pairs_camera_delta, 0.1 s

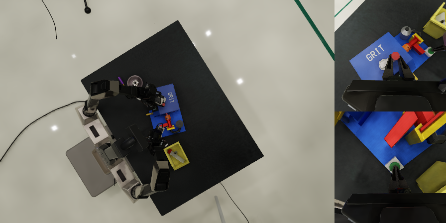R -63 167 1407, 14 -25 96, 90 44 -2, 0. L -25 -46 1306, 71 36 61, -43 90 -4, 18. Camera 1459, 0 -6 -100

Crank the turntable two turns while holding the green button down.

R: position x=-1 y=+3 z=+5 rotation rx=-1.2 ry=-0.2 rz=-0.3 | L: position x=-23 y=-4 z=+2 rotation rx=-0.1 ry=-0.7 rz=+0.1 grip=-18
